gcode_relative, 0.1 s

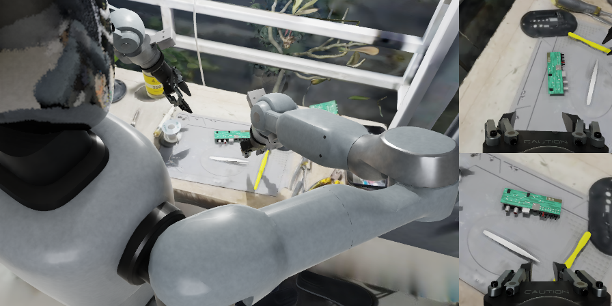R 481 2 61, 21 27 -94, 79 -62 0, 31. L 493 230 123, 30 -36 -88, -76 -65 0, 68. Camera -116 -326 984, 49 33 -80, 57 -82 1

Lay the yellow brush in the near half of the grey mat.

T1 G91 G1 X2.1 Y-4.3 Z0.9 A-0.5 B0.0 C-4.2 S31.9
T2 G91 G1 X0.0 Y0.0 Z0.0 A0.0 B0.0 C0.0 S67.9
